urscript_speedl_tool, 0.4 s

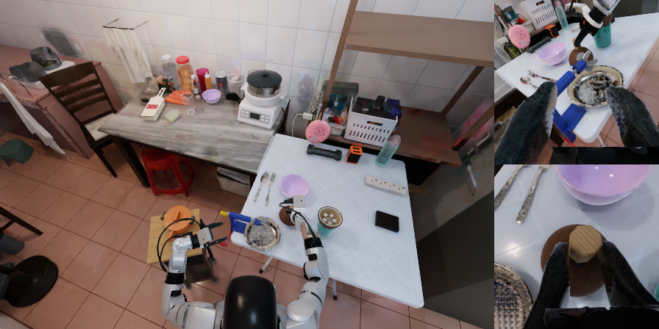R 194 931 513, -5 68 74, 100 7 0, 25. L -106 845 375, 89 21 41, 34 33 -88, 46. Camera 1034, -1 76 65, 100 2 0

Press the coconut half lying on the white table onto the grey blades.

speedl(in_tool([-0.030, -0.006, -0.130, 0.74, 0.39, 0.43]), a=5) # right
rq_move(255) # right
speedl(in_tool([0.000, 0.000, 0.000, 0.00, 0.00, 0.00]), a=5) # left
rq_move(91) # left
